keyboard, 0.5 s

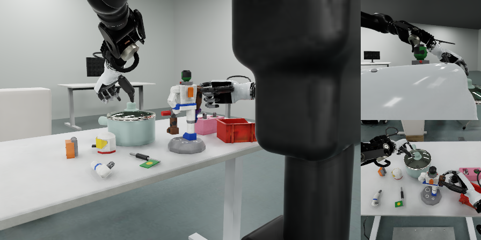R 56 65 898, -84 -34 -42, -45 0 89, 25, tips -67 133 179, -67 174 195, -65 125 142, -84 131 131, -103 137 119. L -186 104 963, 46 64 61, -80 1 60, 57, tips 37 102 195, 39 190 209, 45 124 155, 66 127 146, 87 134 139. Camera 254, 0 18 98, 100 0 0

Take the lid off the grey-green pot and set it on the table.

R> x25 L> d8 f12 w11 x2
